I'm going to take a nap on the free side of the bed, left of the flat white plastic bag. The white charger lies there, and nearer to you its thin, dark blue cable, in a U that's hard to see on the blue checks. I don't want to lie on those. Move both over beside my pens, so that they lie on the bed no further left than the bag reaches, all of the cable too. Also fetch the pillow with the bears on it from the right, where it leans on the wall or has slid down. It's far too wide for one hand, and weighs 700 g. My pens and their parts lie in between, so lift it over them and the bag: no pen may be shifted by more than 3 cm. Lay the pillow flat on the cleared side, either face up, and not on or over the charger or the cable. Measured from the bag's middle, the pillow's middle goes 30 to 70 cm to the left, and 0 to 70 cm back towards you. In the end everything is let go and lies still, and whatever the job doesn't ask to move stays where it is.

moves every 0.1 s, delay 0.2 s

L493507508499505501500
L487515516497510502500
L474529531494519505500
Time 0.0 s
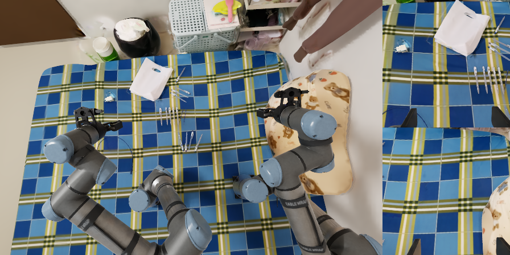C577 R578686314497589546600499509087 L399685302498587549600499506088

L464541544492526506500
L455550554490533508493
L449556561489537509493
L446560565488539510490
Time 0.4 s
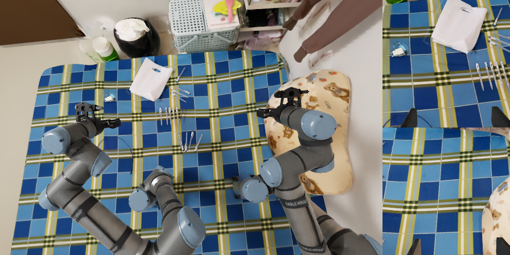C577 R578686314497589546600499509087 L392693309502590544599503490088

L445562567488540510490
L444563568487541510492
L443564568487541510493
L443564568487542510492
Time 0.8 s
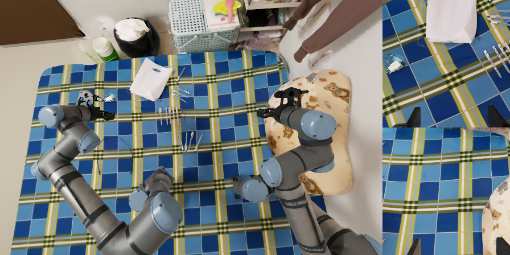C577 R578686314497589546600499509087 L377709327507595531588508454078

L443564568487542510493
L443564568487542510493
L443564568487542510494
L447561563487545511492
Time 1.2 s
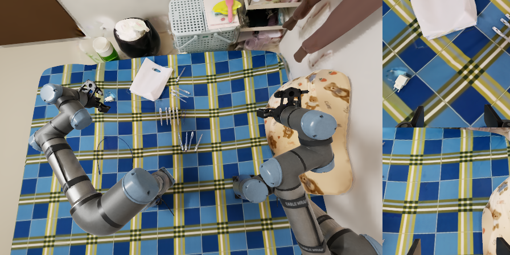C577 R578686314497589546600499509087 L365722341508598520569509429071

L451557558486548511493
L456555552488541510494
L459554549490533508495
L462558545493521505500
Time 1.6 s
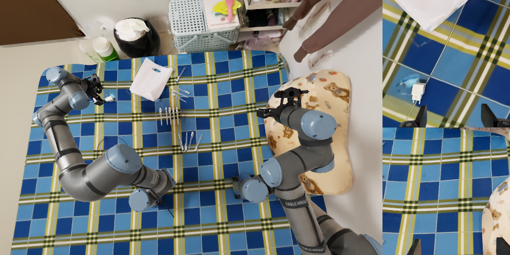C577 R578686314497589546600499509087 L353736356504600506538504407064

L465563543496512503500
L469568537498506502500
L474573532499503501500
L480567525
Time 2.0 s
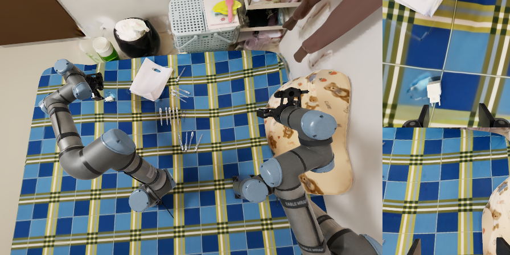C577 R578686314497589546600499509087 L344750366500600500521500402063

L484559519
L490541513
L493526508
L496514505
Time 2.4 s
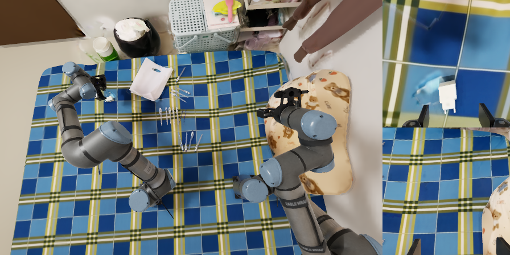C577 R578686314497589546600499509087 L339766372500600500520500402063

L498507503
L499503501
L499500500
L500498500
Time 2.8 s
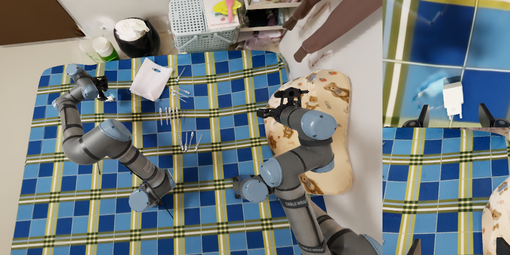C577 R578686314497589546600499509087 L338770373500600500520500402063

L500497499
L501497499
L501497499
L501498499
L500498500
L500498500
hold
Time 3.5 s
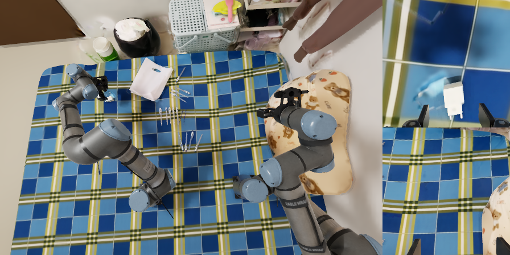C577 R578686314497589546600499509087 L338770373500600500520500402063

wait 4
L500511500
L499521499500498500500
L499535498500497500500
L499547496500496499500
L499548496500496499500
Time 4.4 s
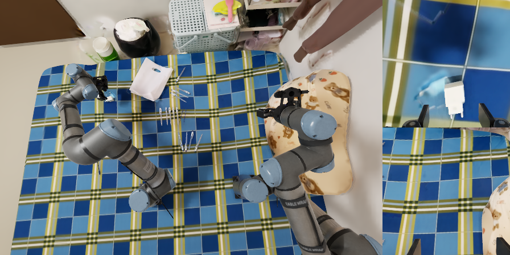C577 R578686314497589546600499509087 L338771373500600500520500402063

L499546497500496499500
L500535497
L500524498
L501515498499499500460
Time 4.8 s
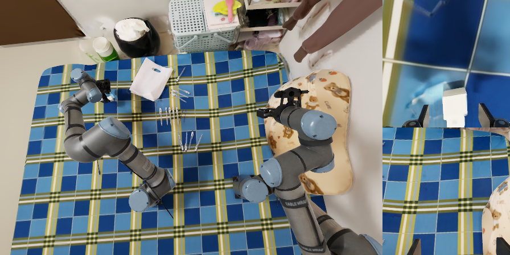C577 R578686314497589546600499509087 L338781373500600501524501403063

L501510498499500500460
L501507499499500500460
L501505499
L501504499499500499460
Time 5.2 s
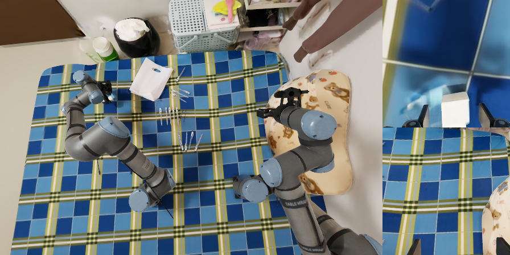C577 R578686314497589546600499509087 L337784373500600500525500403049

L501503499500500499467
L501503499500500499468
L501502499500500499468
L501502499500500499468
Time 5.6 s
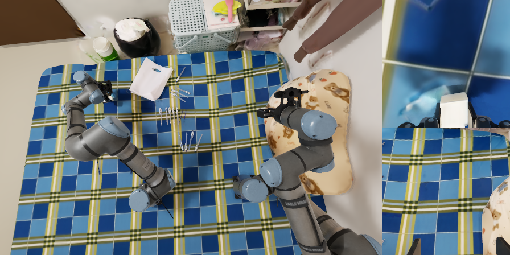C577 R578686314497589546600499509087 L337785373500600500525500403033

L501502499
L501502499
L501502499
L501502499
L501502499
L501502499
L501502499
L501502499
L501502499
L501502499
L501502499
L501502499
L503489498
L505476498
L521460491
L534445486
L557452478500501501490
L575466469500503500490
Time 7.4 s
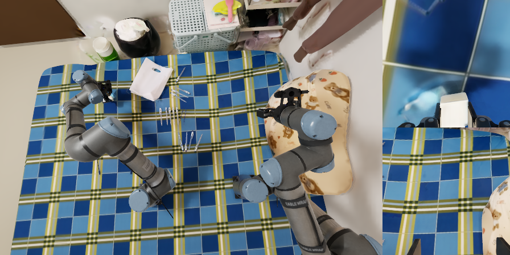C577 R578686314497589546600499509087 L341778371501600500525500403033

L588480463500504500490
L595491460500504500490
L599497458500504500490
L601500458500504501490
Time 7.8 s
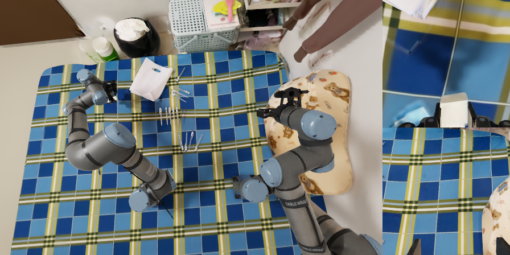C577 R578686314497589546600499509087 L358772364501600499522499403033

L601502458500504501490
L600502458500505501490
L589508462501504500490
L579513466501503500490
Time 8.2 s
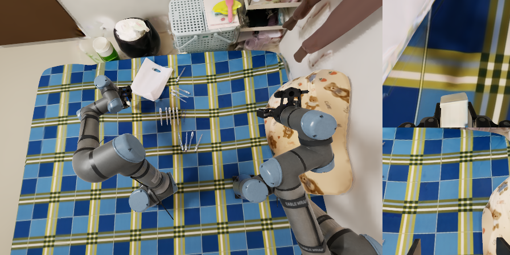C577 R578686314497589546600499509087 L385773353500600499519499402033

L561527474
L546538481
L531543487
L521544492
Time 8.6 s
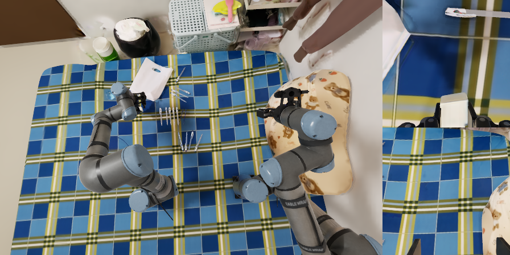C577 R578686314497589546600499509087 L400777346500600499517499401033

L513534495
L507522497
L504512499
L502505499
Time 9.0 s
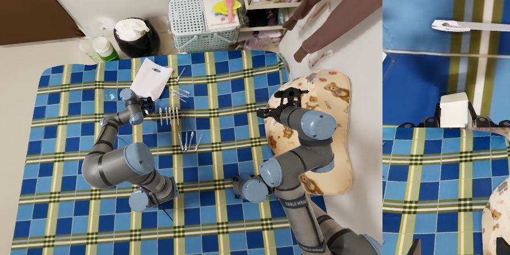C577 R578686314497589546600499509087 L405787344500600500517500401033

L501502500
hold
hold
hold
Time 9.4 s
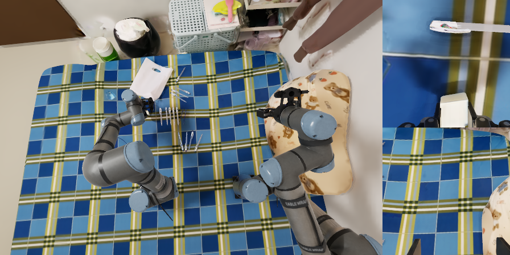C577 R578686314497589546600499509087 L405788344500600500516500401033

L500501499499500500520
L500501499499500500520
L500501499499500500520
L500501499499500500520
L500500500500500500517
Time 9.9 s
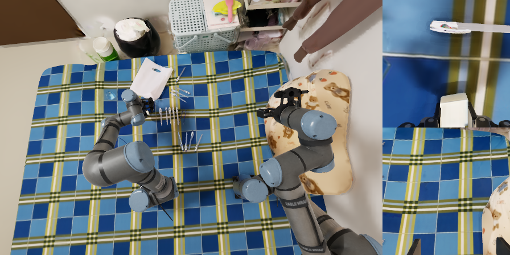C577 R578686314497589546600499509087 L406788344500600500516500401036

hold
hold
hold
hold
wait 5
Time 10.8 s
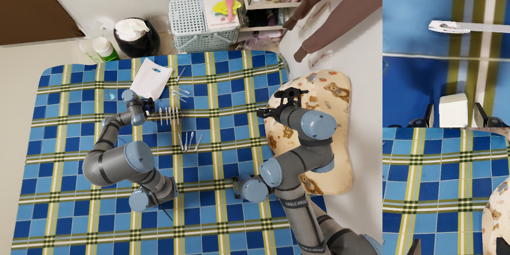C577 R578686314497589546600499509087 L406788344500600500517500401052

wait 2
L500489500
L500476500
L494456494
L488439489
L468444474500504500500
L451455460500508500500
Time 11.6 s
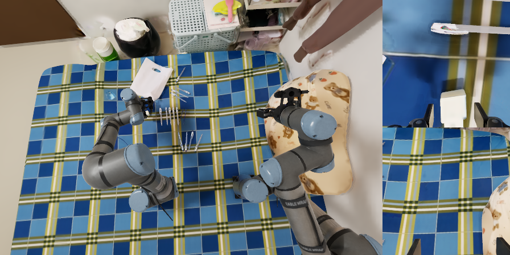C577 R578686314497589546600499509087 L405781344500600500516500401052

L436470448500511500500
L427483439499512499500
L422490435499512499500
L420494433499512499500
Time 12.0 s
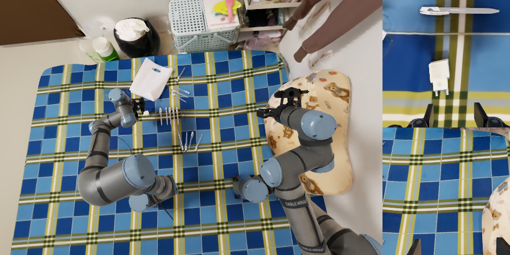C577 R578686314497589546600499509087 L393771335500600500510500400052

L419496433500512500500
L419497433500512500500
L426502438500511500500
L432507444500511500500
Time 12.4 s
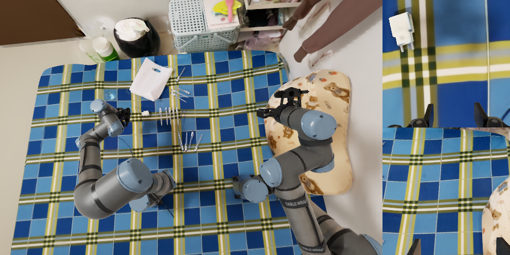C577 R578686314497589546600499509087 L373769319500600500500500400052

L446522454500508500500
L457535463500505500500
L470541474
L480544481
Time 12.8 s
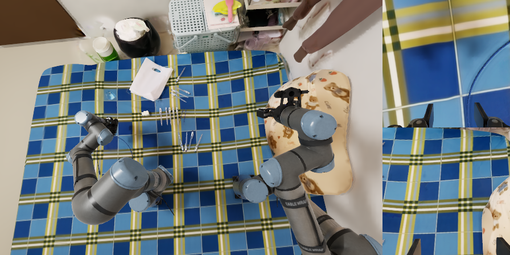C577 R578686314497589546600499509087 L357771307500600500491500400052

L488534488
L494523492
L498514495
L500508497
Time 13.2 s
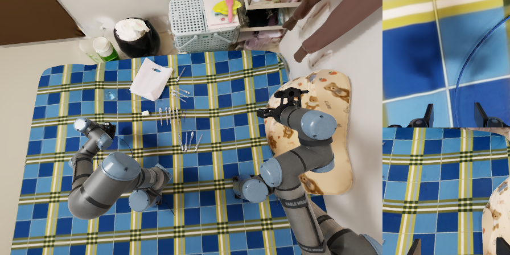C577 R578686314497589546600499509087 L352780303500600500490500400052

L500505498
L501503499
L501503499
hold
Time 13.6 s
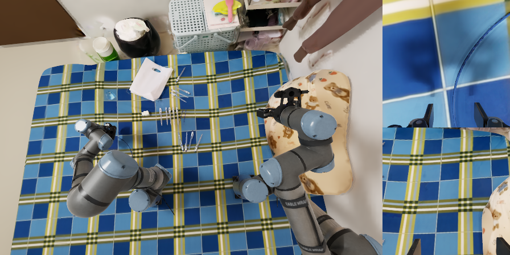C577 R578686314497589546600499509087 L352782302500600500490500400052

hold
hold
hold
hold
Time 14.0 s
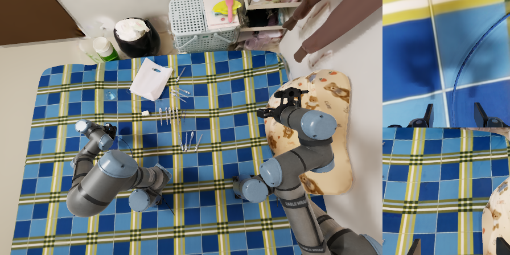C577 R578686314497589546600499509087 L352783302500600500490500400052

hold
L499500500500501500500
L499501500
L499502501500503500500
L499503501500503500500
L499503501
L500503501500503500500
L500503501
L500503501500503500500
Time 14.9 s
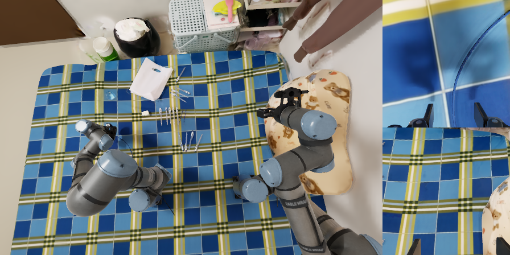C577 R578686314497589546600499509087 L352783302500600500488500401052

L500504501500503500500
L500503501
L500504500
L500504500
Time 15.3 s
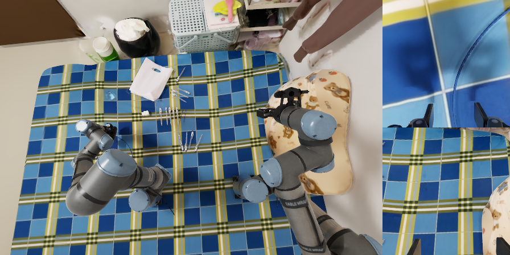C577 R578686314497589546600499509087 L352784302500600500486500401052

L500504500
L500504500
L500503500
L501503500
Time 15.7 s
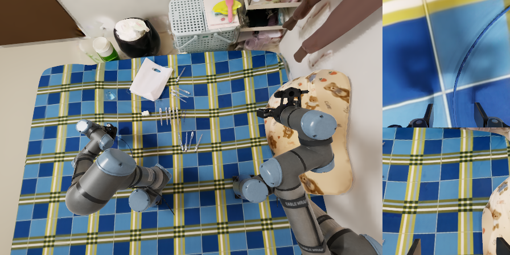C577 R578686314497589546600499509087 L352785302500600500485500401052

L501503500
L501503500
L500503500
L500503500
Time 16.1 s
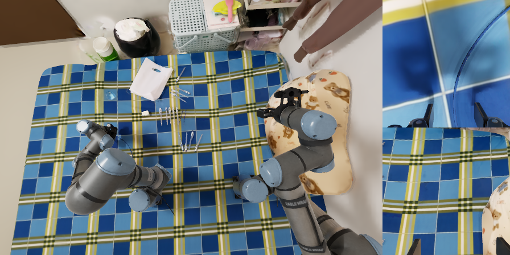C577 R578686314497589546600499509087 L352785302500600500485500401052

L500503500
L500503500
L500503500
L501503500
